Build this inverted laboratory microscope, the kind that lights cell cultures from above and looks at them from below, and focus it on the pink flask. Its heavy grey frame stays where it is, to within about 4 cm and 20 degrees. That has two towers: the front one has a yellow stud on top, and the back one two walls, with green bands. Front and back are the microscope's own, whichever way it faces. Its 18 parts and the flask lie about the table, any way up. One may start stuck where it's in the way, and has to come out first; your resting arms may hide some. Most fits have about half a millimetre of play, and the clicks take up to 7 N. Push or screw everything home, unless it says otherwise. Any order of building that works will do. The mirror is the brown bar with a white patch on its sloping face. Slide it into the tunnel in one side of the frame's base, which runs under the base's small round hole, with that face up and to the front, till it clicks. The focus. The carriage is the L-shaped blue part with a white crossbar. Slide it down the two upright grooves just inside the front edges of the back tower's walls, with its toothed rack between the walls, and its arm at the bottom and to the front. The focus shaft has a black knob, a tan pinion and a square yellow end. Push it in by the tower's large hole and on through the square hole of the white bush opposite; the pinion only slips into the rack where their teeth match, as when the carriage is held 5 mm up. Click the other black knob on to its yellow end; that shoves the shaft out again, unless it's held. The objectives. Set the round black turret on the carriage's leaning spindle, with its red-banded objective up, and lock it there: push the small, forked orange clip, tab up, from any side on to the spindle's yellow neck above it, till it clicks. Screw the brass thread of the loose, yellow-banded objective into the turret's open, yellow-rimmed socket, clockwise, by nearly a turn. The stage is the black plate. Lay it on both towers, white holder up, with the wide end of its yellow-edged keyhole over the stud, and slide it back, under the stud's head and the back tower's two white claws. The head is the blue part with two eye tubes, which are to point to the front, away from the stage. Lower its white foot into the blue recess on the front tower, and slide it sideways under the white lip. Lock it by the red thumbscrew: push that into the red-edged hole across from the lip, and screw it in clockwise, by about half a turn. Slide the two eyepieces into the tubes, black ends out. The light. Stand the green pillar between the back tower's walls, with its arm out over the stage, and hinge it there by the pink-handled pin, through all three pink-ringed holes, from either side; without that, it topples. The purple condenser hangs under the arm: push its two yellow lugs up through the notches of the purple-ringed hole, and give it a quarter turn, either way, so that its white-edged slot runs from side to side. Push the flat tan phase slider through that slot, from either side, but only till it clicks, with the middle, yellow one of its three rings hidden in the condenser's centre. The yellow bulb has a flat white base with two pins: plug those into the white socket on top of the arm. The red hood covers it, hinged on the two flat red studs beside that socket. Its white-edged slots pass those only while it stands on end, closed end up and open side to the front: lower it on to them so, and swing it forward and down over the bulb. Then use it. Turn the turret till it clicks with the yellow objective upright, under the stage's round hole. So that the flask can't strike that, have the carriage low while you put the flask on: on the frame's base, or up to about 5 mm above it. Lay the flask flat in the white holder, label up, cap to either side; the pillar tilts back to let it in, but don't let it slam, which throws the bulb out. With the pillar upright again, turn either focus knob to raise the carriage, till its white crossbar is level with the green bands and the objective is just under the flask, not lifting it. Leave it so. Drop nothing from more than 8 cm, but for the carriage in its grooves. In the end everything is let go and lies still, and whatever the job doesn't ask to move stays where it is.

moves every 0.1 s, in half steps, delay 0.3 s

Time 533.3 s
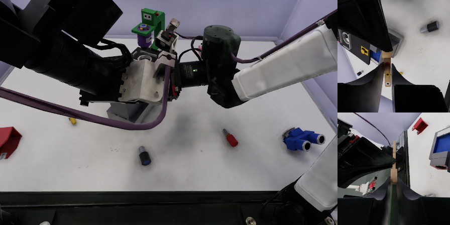C549 R485576323402502482492585552011 L480575322542580542490550414013

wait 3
L501502498498500499521
L501502498498500499521
L501502498498500499519
hold
R503504499
R503502499
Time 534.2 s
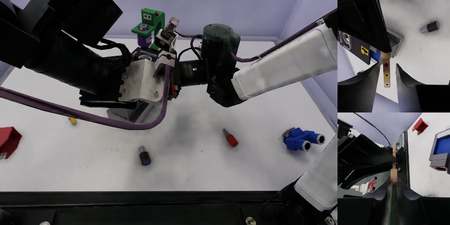C549 R485576323402501482491585553011 L481575322543580542490550414032

R502502496
R502502496
R502502496
L492486492
L484472487
L477460482
L473454477502498501500
L476470481
L482490486499498506500
L486506492497498507500
